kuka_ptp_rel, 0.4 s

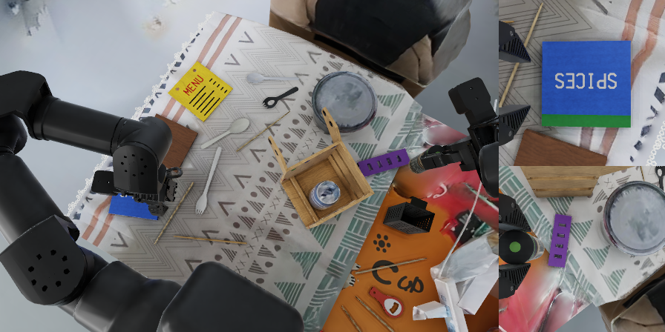R joints -107 -44 96 -88 -58 80 45, 540 -239 217, 9 14 -99, 80 -59 -1, 41. L joints -85 72 -100 -144 -60 -82 -48, 178 276 52, -1 0 -100, 93 36 -1, 55. Camera 164 18 1035, 19 11 -98, 49 -87 0

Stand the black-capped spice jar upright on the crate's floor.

R: PTP_REL {A1 -7.37, A2 5.90, A3 -2.67, A4 0.57, A5 -37.20, A6 8.29, A7 -31.04}
R: GRIP(0.0)
L: GRIP(56.0)
